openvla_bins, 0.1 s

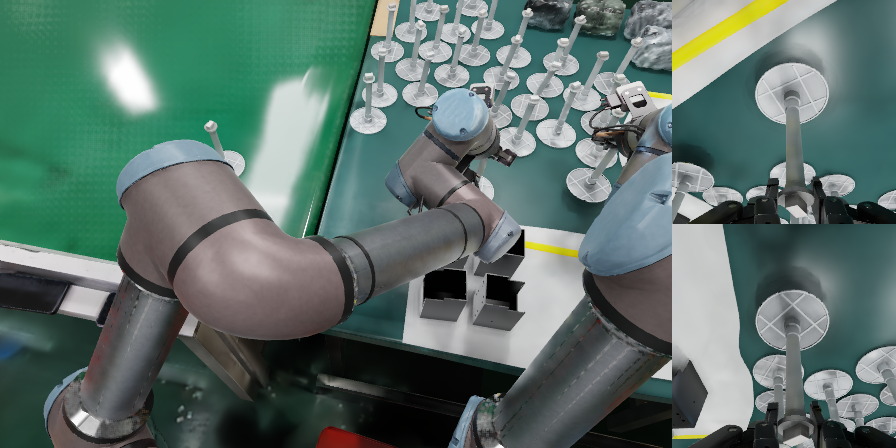R 572 -162 948, 24 -8 97, -94 -26 21, 28. L 315 -152 958, 44 3 90, -73 -56 38, 28. Camera 880, -4 -53 -85

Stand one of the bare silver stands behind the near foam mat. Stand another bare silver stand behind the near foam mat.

128 128 128 128 128 128 0 128 128 128 128 128 128 1
